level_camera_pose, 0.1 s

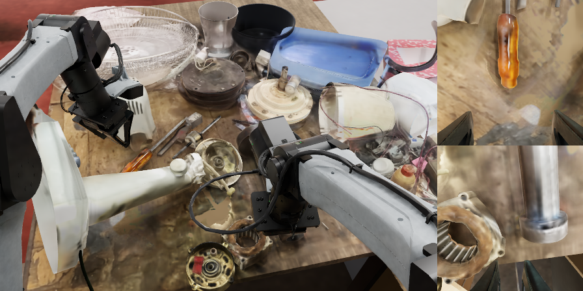R 107 588 336, 1 98 20, 100 -3 8, 19. L -216 551 522, 16 99 2, 85 -13 -52, 60. Camera 681, 0 74 67, 100 0 0
R527647334501598520600497508019 L446638381516599502585487448060

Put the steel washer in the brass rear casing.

R532645337492596526596501529019 L446638381516599502585488448060
